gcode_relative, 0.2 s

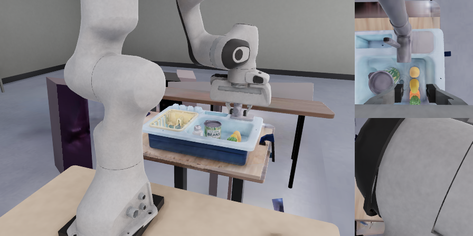R 413 -204 138, -1 0 -100, -2 -100 0, 37. Camera -474 -352 467, 85 36 -37, 39 -92 -1

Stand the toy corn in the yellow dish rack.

G91 G1 X0.2 Y0.2 Z-21.2 A0.0 B0.0 C0.0 S38.0
